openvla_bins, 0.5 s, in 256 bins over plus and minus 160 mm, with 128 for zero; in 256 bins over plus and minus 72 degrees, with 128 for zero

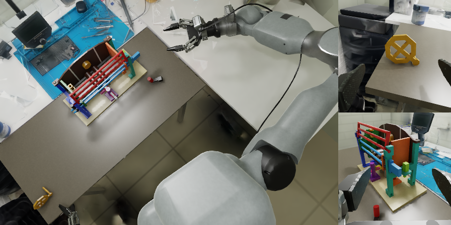R -9 -264 965, -97 20 12, -16 -95 26, 80. L -422 373 961, -76 -51 39, 57 -82 3, 89. Camera 1074, 0 -26 -96

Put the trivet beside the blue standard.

128 128 128 128 128 128 203 100 107 144 129 127 128 227
